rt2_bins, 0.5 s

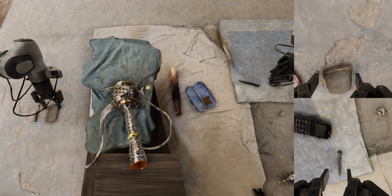R 585 -750 132, 6 20 -98, -95 31 0, 38. L 479 318 14, -51 0 -86, 0 -100 0, 72. Camera 165 -211 872, 39 4 -92, 1 -100 -4

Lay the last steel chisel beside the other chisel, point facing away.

0 130 133 107 128 128 126 144 130 128 142 128 128 128 22
